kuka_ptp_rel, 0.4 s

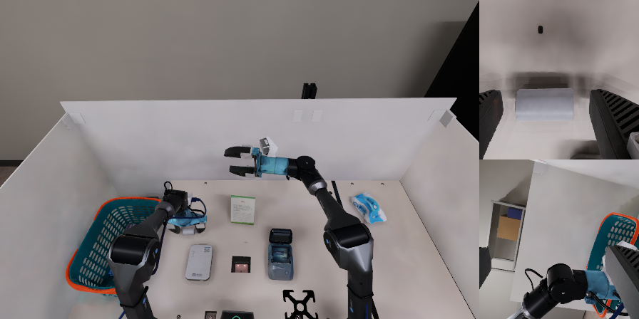R joints 14 121 -110 90 64 -20, 456 69 471, 18 98 -5, 25 -9 -97, 94. L joints -8 107 -72 2 54 -9, 365 248 170, 10 2 -100, 3 -100 -1, 71. Camera -128 9 1074, 70 3 -71, 2 -100 -3

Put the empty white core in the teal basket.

R: GRIP(94.0)
L: PTP_REL {A1 0.00, A2 0.01, A3 -0.08, A4 0.00, A5 0.05, A6 -0.03}
L: GRIP(70.2)
